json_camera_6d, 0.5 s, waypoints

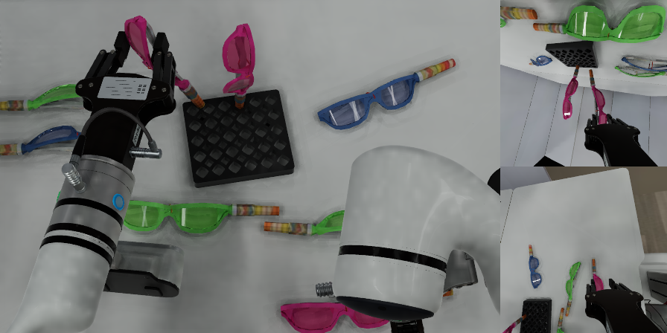R 139 123 733, 19 24 95, 13 95 -27, 40. L -103 -111 754, 17 -84 51, -97 -6 23, 32. Camera 788, 0 -42 -91
{"right": {"position": [0.139, 0.123, 0.733], "rotation": [0.972, -0.179, -0.149, 0.134, 0.954, -0.269], "gripper": 0.040}, "left": {"position": [-0.103, -0.111, 0.754], "rotation": [0.157, 0.535, 0.830, -0.972, -0.063, 0.225], "gripper": 0.032}}

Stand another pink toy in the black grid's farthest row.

{"right": {"position": [0.072, 0.133, 0.731], "rotation": [0.973, -0.180, -0.146, 0.136, 0.953, -0.269], "gripper": 0.040}, "left": {"position": [-0.109, -0.104, 0.763], "rotation": [0.135, 0.531, 0.836, -0.976, -0.073, 0.203], "gripper": 0.021}}
